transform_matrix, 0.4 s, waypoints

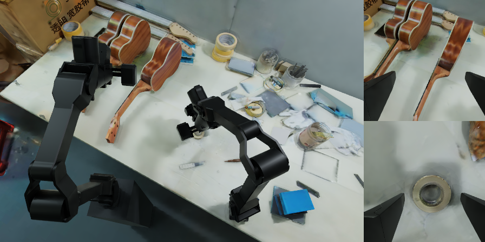R 288 -68 37, 16 9 -98, 49 -87 0, 70. L 352 238 289, 77 2 -63, 2 -100 -1, 86. Camera -102 -23 828, 47 3 -88, 10 -99 2
right matrix: 0.857 0.490 0.160 0.288 0.482 -0.872 0.088 -0.068 0.183 0.002 -0.983 0.037; gripper: 0.070
left matrix: 0.634 0.021 0.773 0.352 0.003 -1.000 0.024 0.238 0.774 -0.013 -0.634 0.289; gripper: 0.086

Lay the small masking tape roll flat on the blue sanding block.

right matrix: 0.857 0.490 0.160 0.288 0.482 -0.872 0.088 -0.069 0.183 0.001 -0.983 0.017; gripper: 0.074
left matrix: 0.633 0.022 0.774 0.353 0.004 -1.000 0.024 0.238 0.774 -0.012 -0.633 0.289
